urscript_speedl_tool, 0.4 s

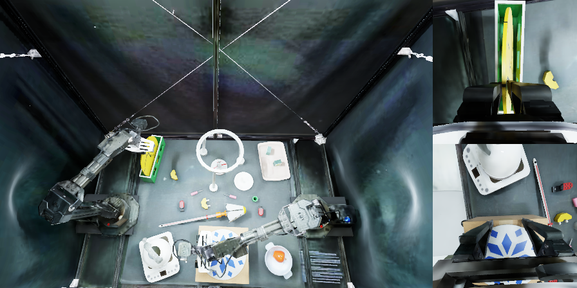R -68 1143 39, -41 91 2, 4 -1 100, 67. L -333 1053 463, 3 98 19, 99 0 -15, 5. Camera 1250, 1 90 43, 100 -1 0

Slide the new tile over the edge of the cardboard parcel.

speedl(in_tool([-0.008, 0.002, 0.020, 0.00, 0.00, 0.00]), a=5) # right
rq_move(1) # right
speedl(in_tool([0.000, 0.000, 0.000, 0.00, 0.00, 0.00]), a=5) # left
rq_move(255) # left
